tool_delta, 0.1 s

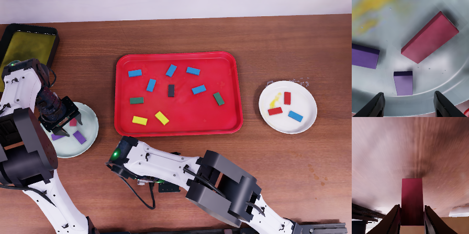R 36 848 152, 63 77 4, 1 -6 100, 19. L -311 858 299, 24 95 -20, 73 -4 68, 46. Camera 902, 0 93 36, 100 0 0

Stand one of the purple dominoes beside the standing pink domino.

R505497500499497494493 L500500500
